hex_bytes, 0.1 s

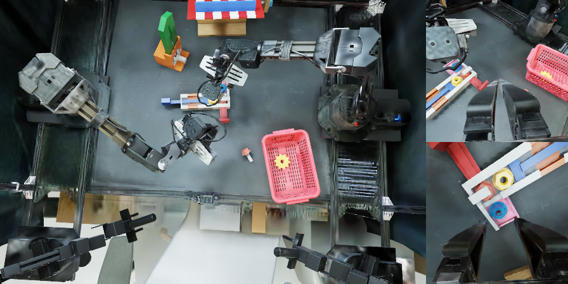R 29 987 384, -5 100 -7, -90 -1 44, 39. L 10 883 203, 70 45 56, 67 -16 -72, 0. Camera 1048, 0 98 18, 100 0 0

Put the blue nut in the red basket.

8027FB8057ED7FF904542800800800800800800FF9
